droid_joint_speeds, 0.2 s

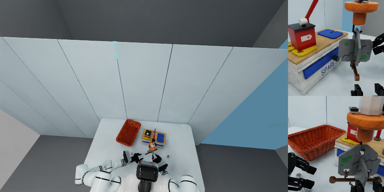R joints -15 96 -163 -109 -72 38 -272, 261 -93 149, 79 36 -50, 42 -91 0, 27. L joints -8 -87 154 89 -14 12 -16, 254 38 119, 40 -77 -50, -88 -47 3, 35. Camera -67 14 1340, 68 2 -73, 5 -100 2

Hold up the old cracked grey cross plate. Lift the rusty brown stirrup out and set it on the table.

[0.06, 0.21, 0.21, 0.22, 0.12, -0.20, -0.11, 0.57, -0.58, -0.17, 0.11, -0.24, -0.13, -0.22, -0.21, 0.51]
